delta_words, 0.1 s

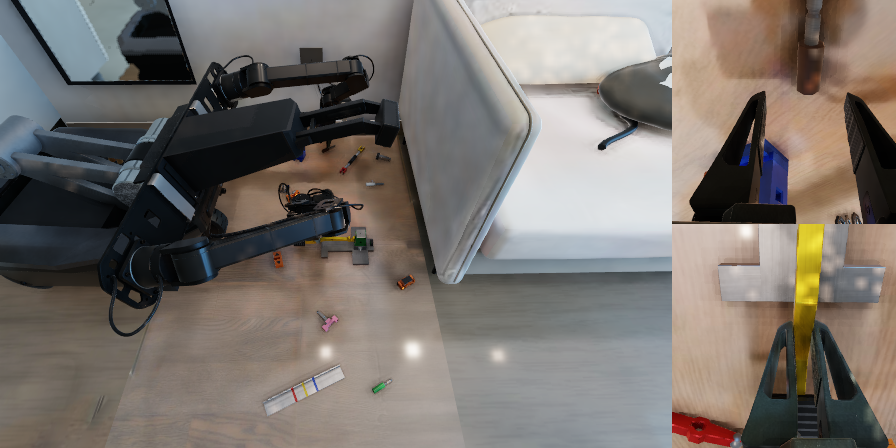R -55 935 657, 24 97 -1, 2 -2 -100, 10. L -44 932 1164, -7 100 -6, 65 0 -76, 43. Camera 980, 1 79 61, 100 -1 0

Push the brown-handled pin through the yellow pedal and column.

R right 0 tipaway 0 close 10 L left 1 down 17 near 4 tipaway 0 close 1
